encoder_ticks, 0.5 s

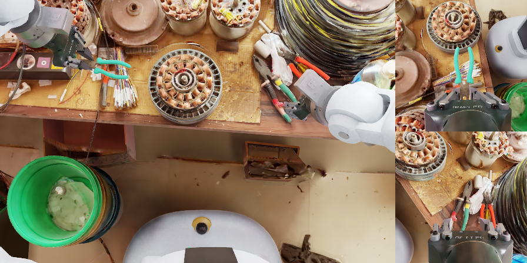R joints 49 41 -121 121 96 -27 22, 422 -210 547, 38 14 -91, 72 -66 20, 57. L joints 136 48 -60 -79 -49 -4 53, 496 253 557, -7 -31 -95, -98 22 0, 19. Camera 142 16 1583, 19 0 -98, -2 -100 0
2609,2512,676,3429,3137,1743,2298,57,3592,2589,1360,1147,1492,1998,2653,19

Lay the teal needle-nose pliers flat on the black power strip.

2600,2552,618,3371,3140,1775,2300,58,3627,2544,1358,1234,1508,1959,2681,0
